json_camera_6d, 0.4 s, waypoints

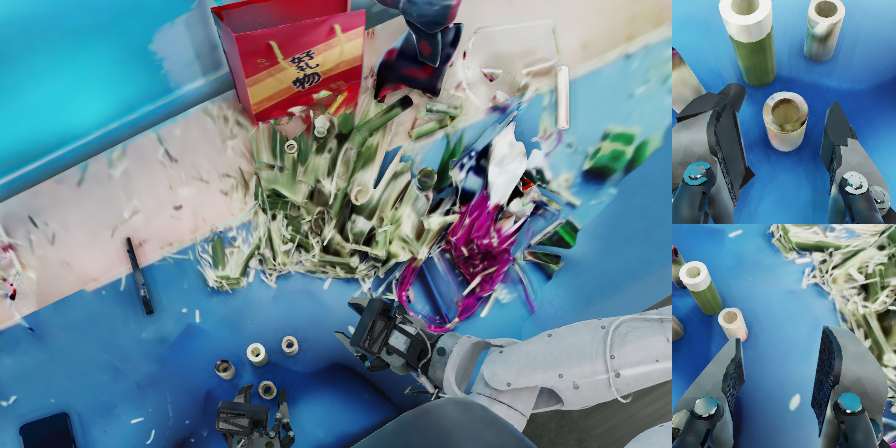R 16 138 1125, -82 -26 50, 44 -86 27, 40. L -104 254 1188, 9 -75 65, 100 9 -3, 39. Camera 1246, 0 -30 -96
{"right": {"position": [0.016, 0.138, 1.125], "rotation": [-0.362, -0.439, -0.823, 0.436, -0.860, 0.267], "gripper": 0.040}, "left": {"position": [-0.104, 0.254, 1.188], "rotation": [0.036, -0.654, -0.755, 0.996, 0.089, -0.029], "gripper": 0.039}}

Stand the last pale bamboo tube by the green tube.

{"right": {"position": [0.016, 0.137, 1.125], "rotation": [-0.362, -0.438, -0.823, 0.437, -0.859, 0.266], "gripper": 0.040}, "left": {"position": [-0.125, 0.270, 1.120], "rotation": [0.037, -0.655, -0.754, 0.996, 0.090, -0.028], "gripper": 0.040}}
